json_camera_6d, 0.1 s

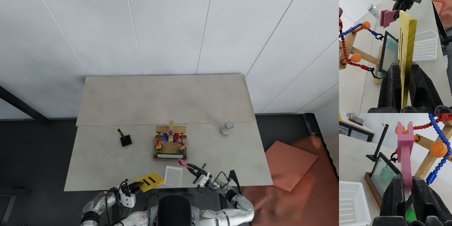R 99 276 944, -82 -55 16, 55 -83 -7, 8. L -126 327 819, 81 -18 56, 7 97 22, 5. Camera 1104, 1 -44 -90
{"right": {"position": [0.099, 0.276, 0.944], "rotation": [-0.172, -0.028, -0.985, 0.548, -0.833, -0.072], "gripper": 0.008}, "left": {"position": [-0.126, 0.327, 0.819], "rotation": [0.583, 0.140, -0.801, 0.067, 0.973, 0.219], "gripper": 0.005}}

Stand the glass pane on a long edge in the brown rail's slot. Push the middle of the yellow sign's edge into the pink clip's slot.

{"right": {"position": [0.079, 0.285, 0.938], "rotation": [-0.162, 0.051, -0.986, 0.391, -0.914, -0.111], "gripper": 0.000}, "left": {"position": [-0.127, 0.327, 0.818], "rotation": [0.587, 0.143, -0.797, 0.067, 0.972, 0.224], "gripper": 0.000}}
